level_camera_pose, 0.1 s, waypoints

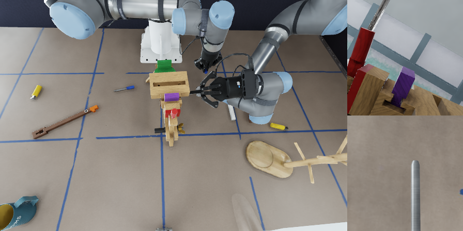R 191 571 526, 9 98 17, 96 -13 24, 15. L 86 420 281, -99 9 -11, -14 -50 86, 0. Camera 703, 4 91 41, 100 -5 0
R548643382509598517596487524015 L522605320401509489486450586000

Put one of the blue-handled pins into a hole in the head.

R545628379513598513580482557000
